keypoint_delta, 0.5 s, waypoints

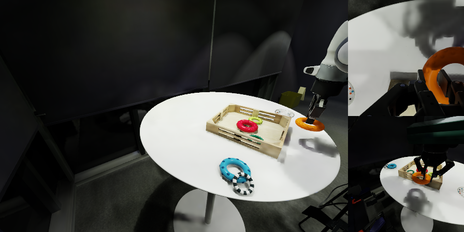R 543 311 495, -1 100 2, -64 1 -77, 27. Camera 403, -2 48 88, 100 4 0

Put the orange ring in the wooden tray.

R422489573484500476518500519
